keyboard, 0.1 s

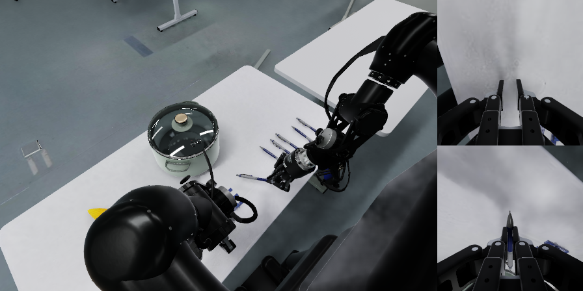R 173 677 324, -39 92 7, -20 -1 -98, 8. L -8 698 150, 0 100 0, -65 0 76, 19. Camera 725, 0 83 56, 100 0 0

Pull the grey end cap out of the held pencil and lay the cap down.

R> a9 r1 s10 q8 x8 L> a1 x1
